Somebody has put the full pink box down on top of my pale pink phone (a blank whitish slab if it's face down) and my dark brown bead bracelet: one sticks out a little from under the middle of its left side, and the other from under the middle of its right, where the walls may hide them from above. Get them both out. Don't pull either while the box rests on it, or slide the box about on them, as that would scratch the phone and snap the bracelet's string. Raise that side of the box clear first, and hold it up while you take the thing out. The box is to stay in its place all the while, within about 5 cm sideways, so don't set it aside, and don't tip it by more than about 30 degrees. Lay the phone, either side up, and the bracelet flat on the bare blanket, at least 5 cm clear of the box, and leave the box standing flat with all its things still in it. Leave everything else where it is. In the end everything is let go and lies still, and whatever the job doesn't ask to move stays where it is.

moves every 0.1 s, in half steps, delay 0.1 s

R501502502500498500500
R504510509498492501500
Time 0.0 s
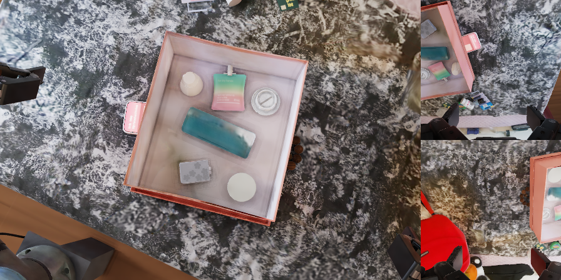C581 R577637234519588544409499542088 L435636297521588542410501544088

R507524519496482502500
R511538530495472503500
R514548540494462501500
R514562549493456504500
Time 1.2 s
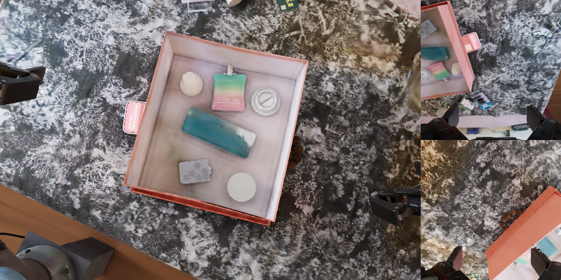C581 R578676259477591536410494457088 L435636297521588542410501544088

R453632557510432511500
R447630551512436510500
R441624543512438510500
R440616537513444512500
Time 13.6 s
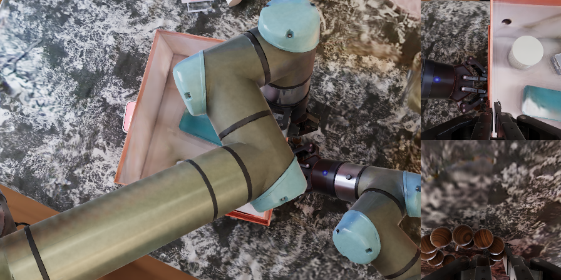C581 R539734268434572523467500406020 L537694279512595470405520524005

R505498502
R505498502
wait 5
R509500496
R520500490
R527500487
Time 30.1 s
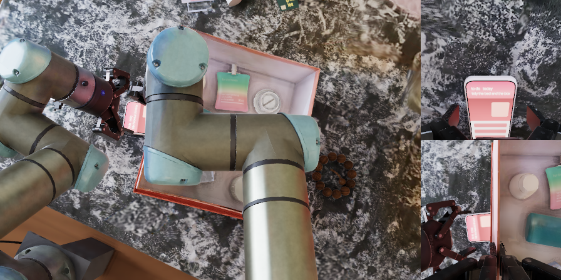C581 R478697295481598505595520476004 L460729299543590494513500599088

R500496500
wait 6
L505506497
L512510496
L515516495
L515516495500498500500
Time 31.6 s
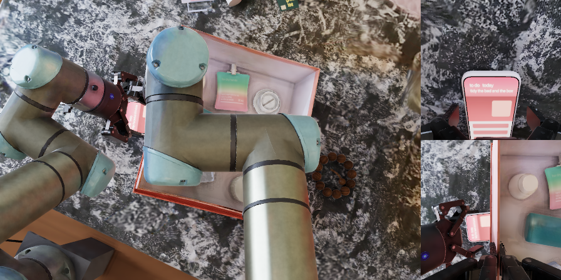C581 R478697295481598505595520476004 L464733298543590495512500599088

L507514496
L505512497
L505514497
L504512498
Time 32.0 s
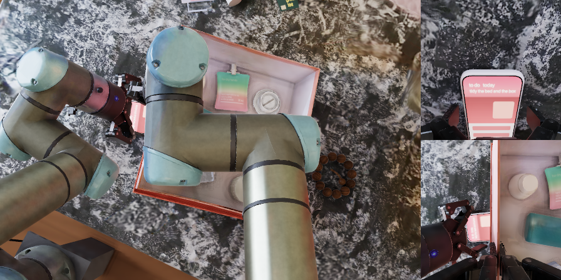C581 R478697295481598505595520476004 L465734298543590495512500599088

L503510496
L501508497
L502510499
L502512499
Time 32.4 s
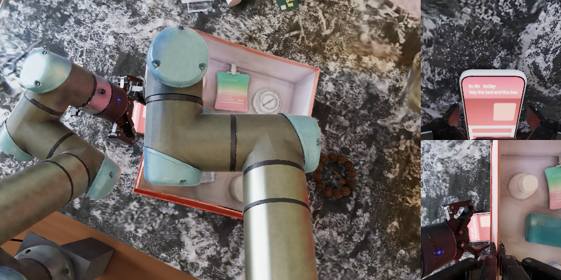C581 R478697295481598505595520476004 L466736297543590495512500599088

L502510499
L504510498
L503510496
L503510496
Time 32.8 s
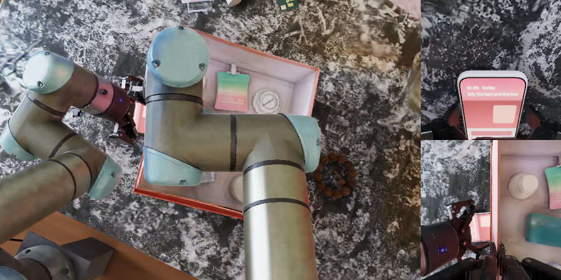C581 R478697295481598505595520476004 L467737297543590495512500599088

L501510497
L502508499
L499506498500498500460
L499504498500498500460
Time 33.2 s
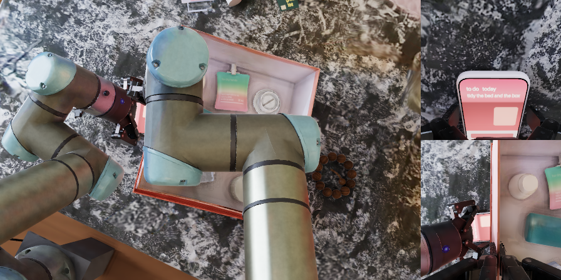C581 R478697295481598505595520476004 L467738297543590495512500599087

L499504498500498500460
L499504498498500501460
L499504498498500501460
L499504498498500501460
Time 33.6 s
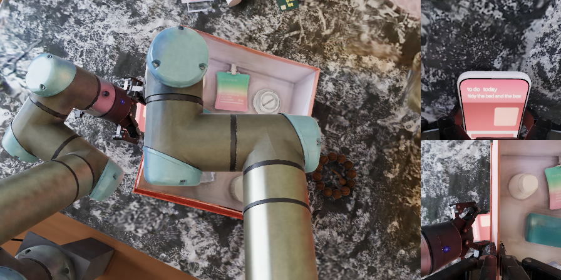C581 R478697295481598505595520476004 L467738297544590495511499599078

L499504498
L499504498
L497504499
L497502499
L496498497
L495494498
L489488501
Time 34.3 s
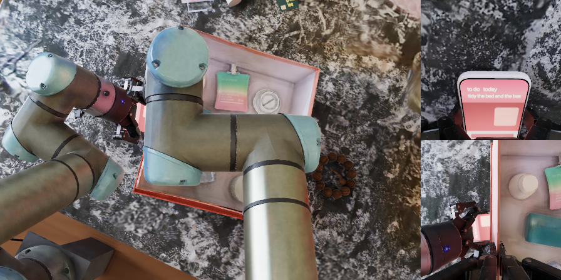C581 R478697295481598505595520476004 L467738297543590495511500599078

L487484505
L491488504
L496494502
hold
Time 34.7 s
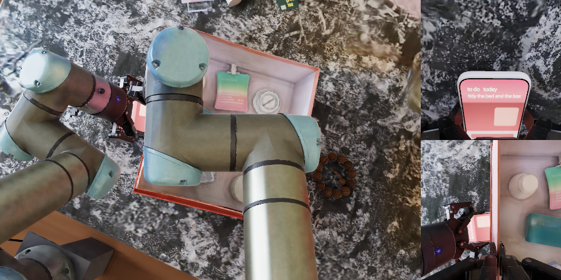C581 R478697295481598505595520476004 L465736298543590495511500599078

hold
L490500503
L480500505
L471500508
L471498510
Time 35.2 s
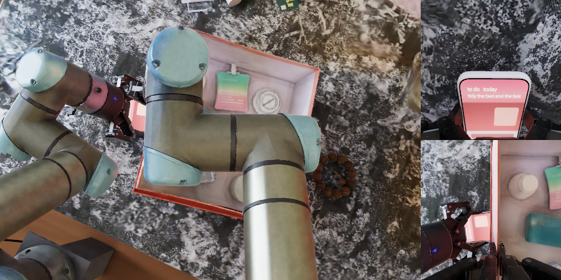C581 R478697295481598505595520476004 L463736298543590495511500599078

L471498510
L473498509
L471500510
L471500510
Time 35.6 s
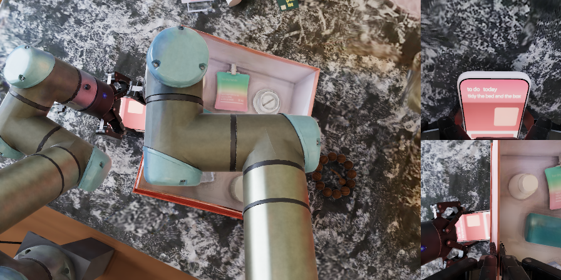C581 R478697295481598505595520476004 L458736300543590495511500599078

L471500510
L472500507
L473498509
L471498510
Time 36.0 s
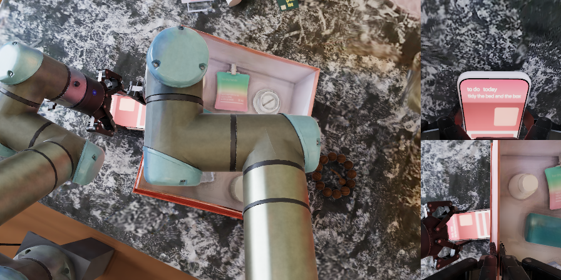C581 R478697295481598505595520476004 L453736301543590495511500599078

L471498510
L471500510
L471500510
L471500510
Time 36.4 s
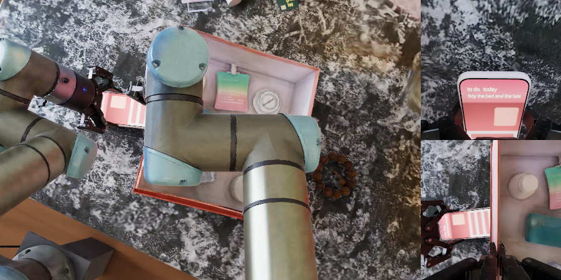C581 R478697295481598505595520476004 L447736303543590495511500599078

L471500510
L473500509
L471500510
L471502508
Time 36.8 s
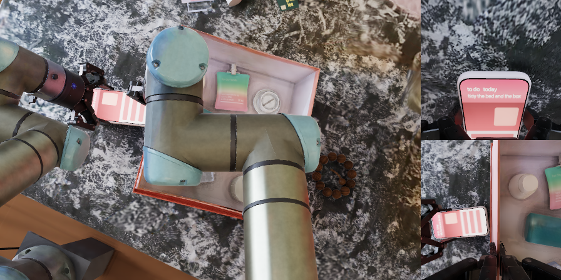C581 R478697295481598505595520476004 L442736305543590495511500599078

R496508502499500498496 L471502508
R492516502497500495496 L472502507
R488524504497500490496 L473500509
R488528504497500490496 L471500510
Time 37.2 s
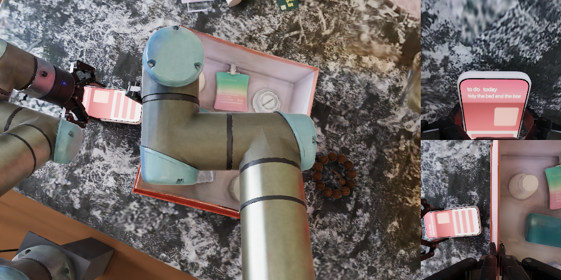C581 R477698295483598505595518476004 L438736306543590495511500599078

R488528504497500490496 L471502510
R488528504497500490496 L471502508
R490528503497500490496 L472502507
R491528504497500490496 L471500508
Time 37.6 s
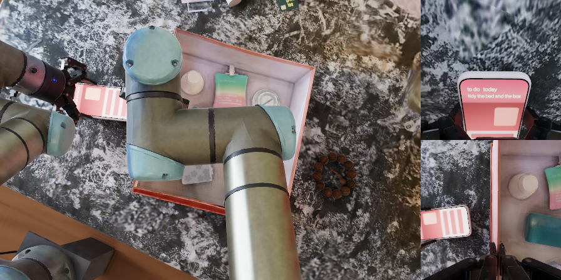C581 R475703295490599503596511476004 L432736308543590495511500599078

R491528504496500493496 L473504509
R491528504496500491496 L475506508
R492528502497500490496 L482512505
R492528502497500490496 L488514504
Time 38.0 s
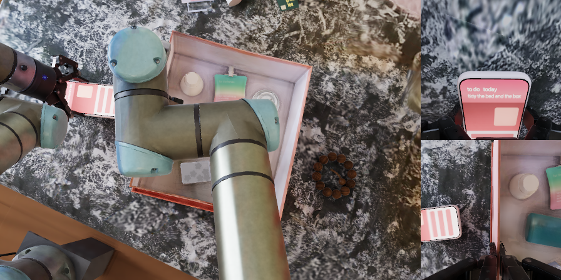C581 R473707296494600502597506476004 L428737309543590495511500599078

R494524501498502492496 L496514502
R496520500497502495496 L498510501
R498514501
R498512501498500496496
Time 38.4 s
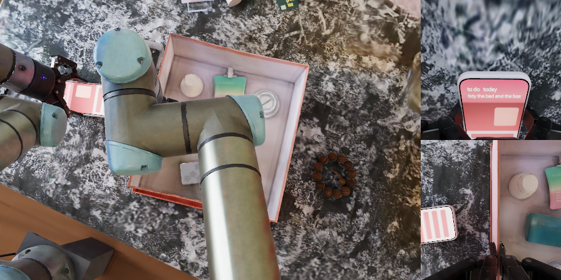C581 R472710296498600501597502475004 L427738310543590495511500599078

R501508502499500498526 L499502498500500500514
R500506500499500498526 L499502498500500500509
R502504499500500500526 L499502498500500500509
R502504499499500498514 L500500500500500500507
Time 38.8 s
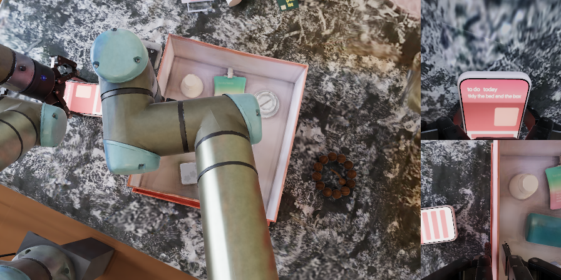C581 R471711296499600501597501475023 L427738310543590495511500599084

R502504499
hold
hold
hold
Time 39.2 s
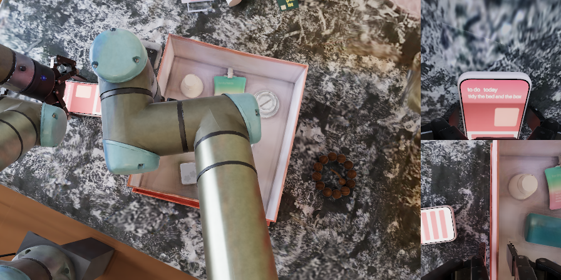C581 R471711296500600500597500475030 L427739310543590495511500599087

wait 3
R500486500500500500540 L500484500
R500470500500500500540 L500470500
R501448502500500500540 L500448500
R501436502501500502540 L501438502
